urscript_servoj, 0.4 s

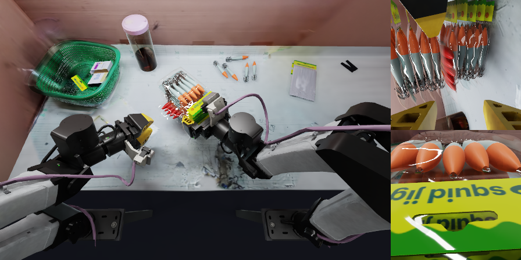R joints 43 107 29 68 1 0, 325 -13 106, 74 65 -18, 66 -75 0, 90. L joints -22 67 12 31 24 100, 267 134 108, 63 -68 -38, -27 27 -92, 42. Camera 51 -5 554, 42 0 -91, 0 -100 0
servoj([0.7477, 1.8591, 0.4978, 1.1846, 0.0223, 0.0042]) # right
rq_move(13) # right
servoj([-0.3775, 1.1749, 0.2130, 0.5349, 0.4174, 1.7435]) # left
rq_move(143) # left

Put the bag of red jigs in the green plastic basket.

servoj([0.7568, 1.7691, 0.5049, 1.1187, 0.0329, 0.0016]) # right
rq_move(48) # right
